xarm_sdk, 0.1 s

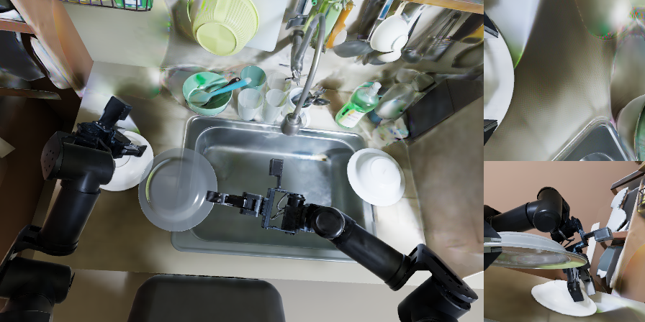R 336 7 143, 10 100 -1, 26 -3 -97, 4. L 517 263 30, 48 -30 -82, -54 -84 -1, 81. Camera 150 3 847, 38 -8 -92, 7 -99 12
right.set_servo_cartesian([336.2, 6.5, 143.2, -90.4, -15.2, -5.5])
right.set_gripper_position(31)
left.set_servo_cartesian([516.7, 262.9, 30.5, -179.3, -34.7, -33.2])
left.set_gripper_position(646)

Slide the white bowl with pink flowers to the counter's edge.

right.set_servo_cartesian([336.1, 6.5, 143.1, -90.4, -15.1, -5.5])
right.set_gripper_position(0)
left.set_servo_cartesian([479.8, 277.8, 24.8, -179.7, -33.8, -32.7])
left.set_gripper_position(634)
